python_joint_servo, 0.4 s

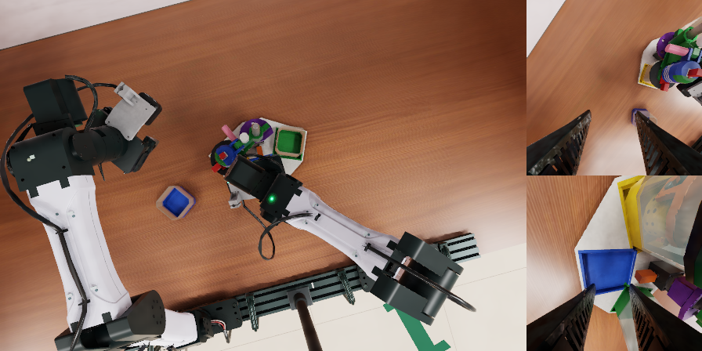R joints 44 111 71 -39 13 -49, 305 -6 39, 31 -3 -95, 95 4 31, 45. L joints 2 116 118 -80 17 53, 427 217 211, 22 -30 -93, -80 -60 1, 59. Camera 263 22 888, 4 -1 -100, -26 -97 0
right.servo_j([0.769, 1.931, 1.238, -0.677, 0.221, -0.860])
right.gripper.move(0.045)
left.servo_j([0.037, 2.033, 2.065, -1.403, 0.296, 0.932])
left.gripper.move(0.059)

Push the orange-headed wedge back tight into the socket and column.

right.servo_j([0.746, 1.969, 1.210, -0.607, 0.179, -0.900])
right.gripper.move(0.046)
left.servo_j([0.039, 2.050, 2.070, -1.399, 0.290, 0.929])
left.gripper.move(0.060)
